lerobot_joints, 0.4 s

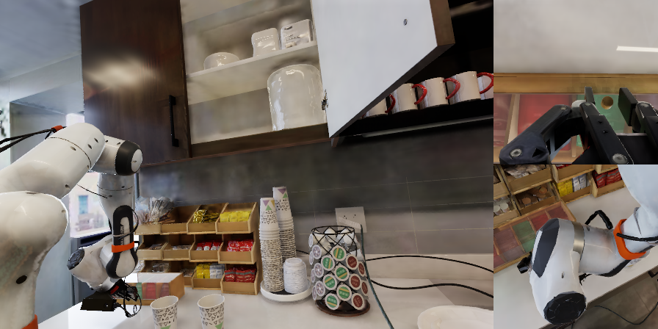R joints 33 47 21 -115 -137 144 143, 396 512 41, 62 35 -70, -49 87 0, 30. Camera 12 -614 469, 71 69 8, 70 -71 -10
{"j1.pos": 32.7, "j2.pos": 46.6, "j3.pos": 21.2, "j4.pos": -114.6, "j5.pos": -136.8, "j6.pos": 144.4, "j7.pos": 143.4, "grip.pos": 35}

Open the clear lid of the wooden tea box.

{"j1.pos": 32.8, "j2.pos": 48.0, "j3.pos": 20.9, "j4.pos": -112.5, "j5.pos": -136.7, "j6.pos": 145.6, "j7.pos": 142.0, "grip.pos": 35}
